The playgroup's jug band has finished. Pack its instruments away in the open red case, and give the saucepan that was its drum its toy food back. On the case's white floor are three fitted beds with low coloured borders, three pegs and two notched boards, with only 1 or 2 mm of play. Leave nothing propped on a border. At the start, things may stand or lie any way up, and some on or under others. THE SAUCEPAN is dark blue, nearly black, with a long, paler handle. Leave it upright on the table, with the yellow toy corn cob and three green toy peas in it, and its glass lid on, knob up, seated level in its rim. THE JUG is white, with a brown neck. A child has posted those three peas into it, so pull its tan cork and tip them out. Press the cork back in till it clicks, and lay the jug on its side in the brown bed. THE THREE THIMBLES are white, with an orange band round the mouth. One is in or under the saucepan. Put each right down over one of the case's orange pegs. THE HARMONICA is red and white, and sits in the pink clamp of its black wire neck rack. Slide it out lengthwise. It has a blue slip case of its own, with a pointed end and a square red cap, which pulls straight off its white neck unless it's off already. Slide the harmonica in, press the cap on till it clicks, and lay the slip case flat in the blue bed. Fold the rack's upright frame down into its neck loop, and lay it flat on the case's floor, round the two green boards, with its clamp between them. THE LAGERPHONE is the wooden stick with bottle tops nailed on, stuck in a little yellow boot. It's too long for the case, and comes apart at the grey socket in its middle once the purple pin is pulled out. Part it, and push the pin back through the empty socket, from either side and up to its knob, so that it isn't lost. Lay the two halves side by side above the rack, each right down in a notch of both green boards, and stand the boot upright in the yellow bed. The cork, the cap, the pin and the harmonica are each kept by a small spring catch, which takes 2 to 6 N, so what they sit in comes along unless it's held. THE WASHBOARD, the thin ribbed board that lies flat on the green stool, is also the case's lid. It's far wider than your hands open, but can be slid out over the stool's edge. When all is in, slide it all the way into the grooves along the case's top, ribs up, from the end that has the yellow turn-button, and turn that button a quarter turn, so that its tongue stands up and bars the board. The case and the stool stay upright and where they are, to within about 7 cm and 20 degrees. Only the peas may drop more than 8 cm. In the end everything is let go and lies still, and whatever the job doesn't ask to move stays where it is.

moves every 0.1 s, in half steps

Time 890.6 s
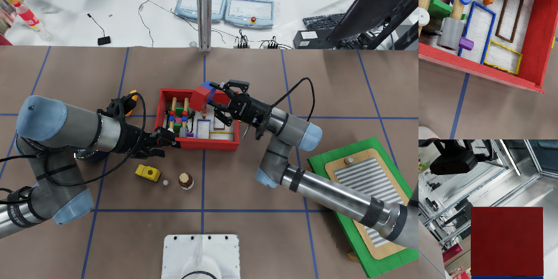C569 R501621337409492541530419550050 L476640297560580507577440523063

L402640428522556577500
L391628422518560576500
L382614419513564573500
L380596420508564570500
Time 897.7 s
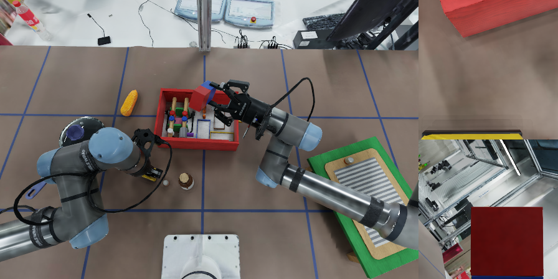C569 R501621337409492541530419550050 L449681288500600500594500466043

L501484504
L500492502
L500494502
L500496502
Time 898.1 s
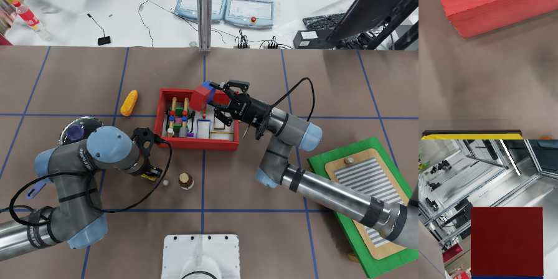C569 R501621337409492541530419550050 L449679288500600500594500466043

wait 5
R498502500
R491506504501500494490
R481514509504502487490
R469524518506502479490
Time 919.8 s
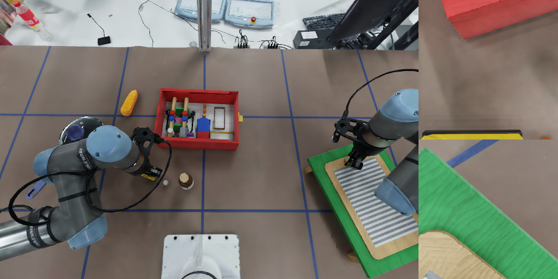C569 R628668299522597487550500586037 L449679288500600500594500466043

R502508500
R502506500
R502504502
hold
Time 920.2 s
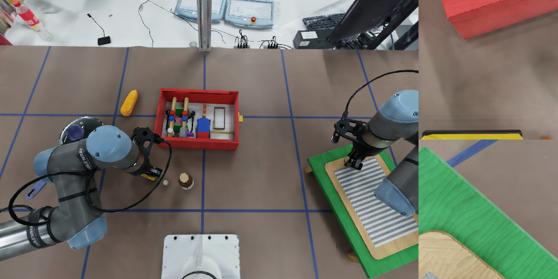C569 R629669299522597487550500586037 L449679288500600500594500466043

hold
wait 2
R500500500500500500463
R498498500500500500463
R498498500500500500463
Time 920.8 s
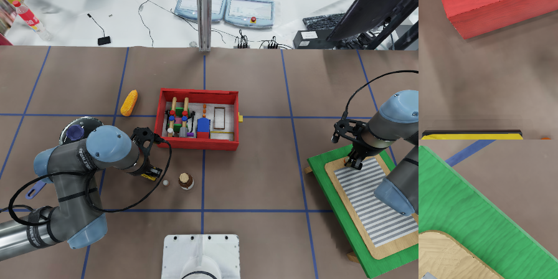C569 R629669299522597487550500586032 L449679288500600500594500466043

hold
R498498500500500500473
R500498500500500500479
R500498500500500500479
R500500500500500500479
R500488500
R500476500
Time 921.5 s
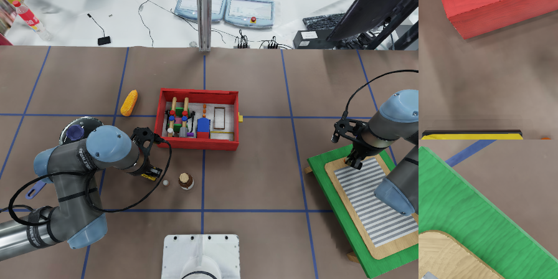C569 R629669299522597487550500586020 L449679288500600500594500466043

R500466500
R500458500
R500454500
R500464500
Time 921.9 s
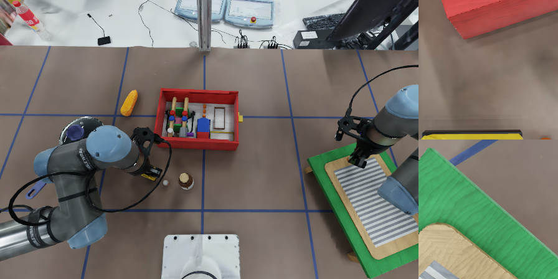C569 R629665299522597487550500586020 L449679288500600500594500466043

R500474500
R500486500
R500494500
hold
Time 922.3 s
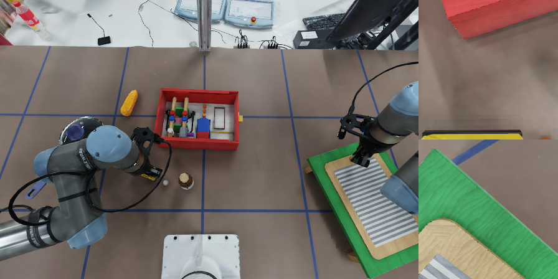C569 R629661299522597487550500586020 L449679288500600500594500466043

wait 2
L502498502500502500490
L509492506500508500490
L519482513500520500490
L530468519500532500490
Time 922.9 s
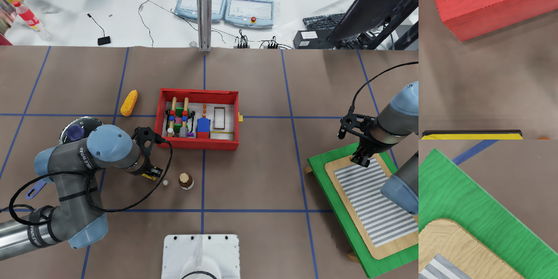C569 R629661299522597487550500586020 L450678289500600500593500463043

L539456528500546500490
L546444532500558500490
L553432537500566500490
L558424540500572500490
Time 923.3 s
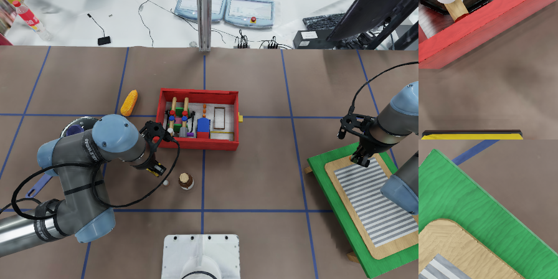C569 R629661299522597487550500586020 L454673292500600500585500447043

L558416540500576500490
L558414540500578500490
L555414537500576500490
L551416534500572500490
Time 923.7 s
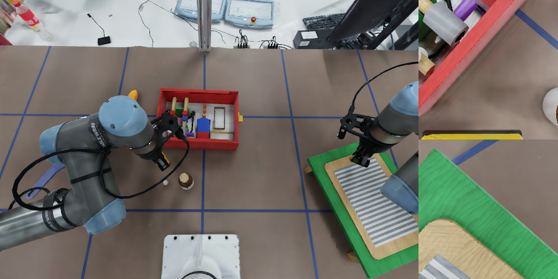C569 R629661299522597487550500586020 L462662297500600500561500421043

L544424529500564500490
L537434524500552500490
L527450517500538498490
L518466511500524498490
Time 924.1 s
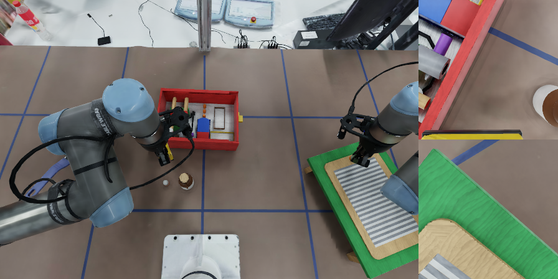C569 R629661299522597487550500586020 L466655300500600500541500409043

L511478506500514498490
L507488503500508500490
L505492503
L502494502
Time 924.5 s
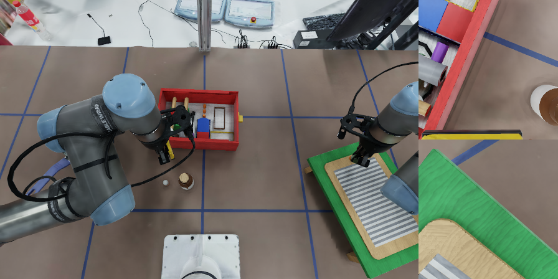C569 R629661299522597487550500586020 L467653300500600499537499407043

L502496502
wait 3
L500500502
L503502504502504500490
L507504507502512500490
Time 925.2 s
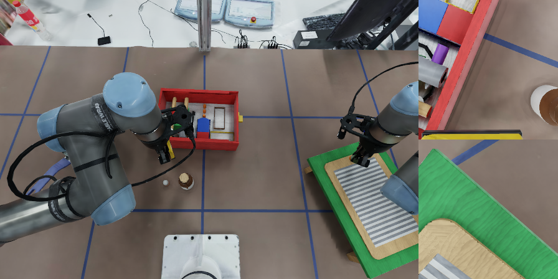C569 R629661299522597487550500586020 L468652300500600500536500407043

L514506512500520500490
L523510516500530500490
L530512521500538500490
L537514526500546500490
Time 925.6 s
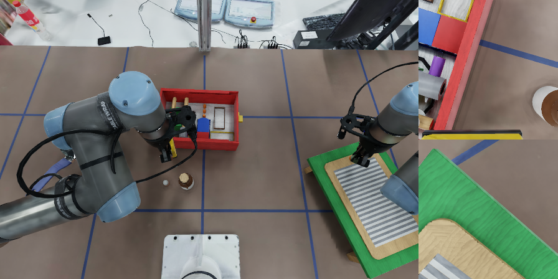C569 R629662299522597487550500586020 L470653302500600500525500403043

L544516529500554500490
L549516534500560500490
L553516537498566500490
L558516538498572500490
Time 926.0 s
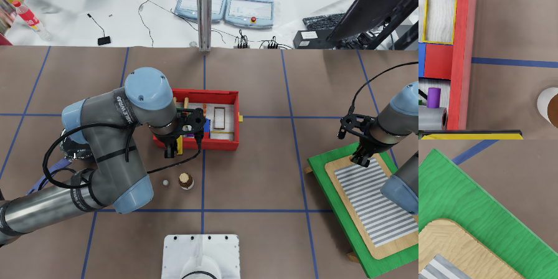C569 R629662299522597487550500586020 L476655306500600500501500400043

L560516542498578500490
L565516543500582500490
L567516545500586500490
L569514547500588500490
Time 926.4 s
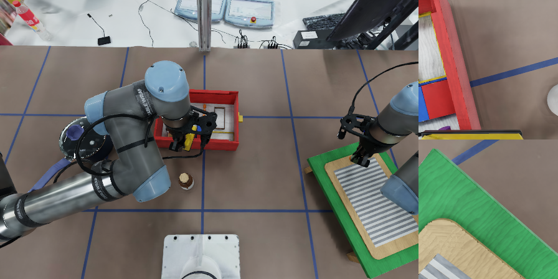C569 R629662299522597487550500586020 L483656312500600500468500405043

L569512547500588500490
L569510547498590500490
L569508547498590500490
L569506545498590498490
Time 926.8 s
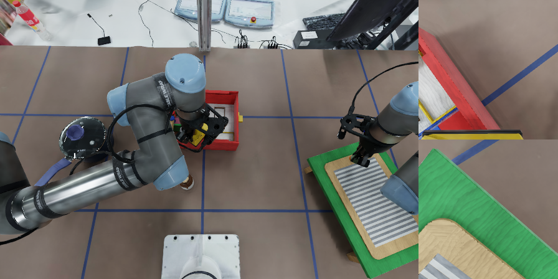C569 R629662299522597487550500586020 L490658317500600500439500420043

L567506545498588498490
L564504541500586498490
L562502540500584500490
L560500538500580500490
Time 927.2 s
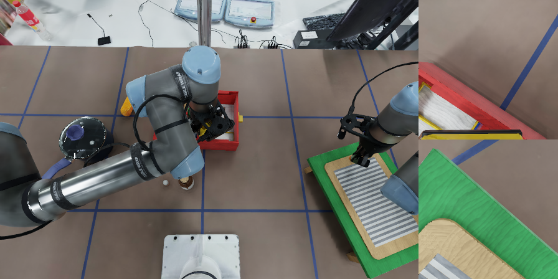C569 R629662299522597487550500586020 L498658322500600500415500448043

L557500535500576500490
L553498533500570500490
L548498530498564500490
L543498527498558500490
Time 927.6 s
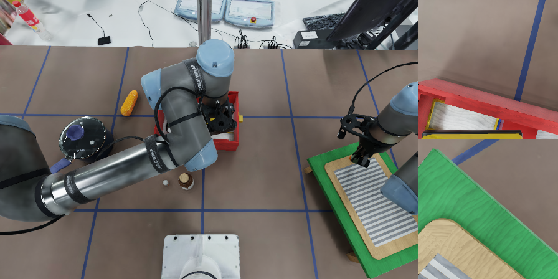C569 R629662299522597487550500586020 L506658327500600500402500479043

L537498524498552500490
L532498519498544498490
L525498514500534498490
L518498511500524498490
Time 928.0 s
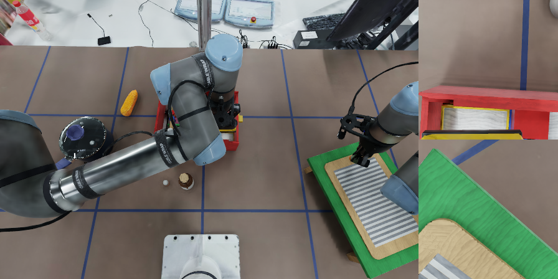C569 R629662299522597487550500586020 L509657329500600499400500498043

L511500506500516500490
L507500503500508500490
hold
hold
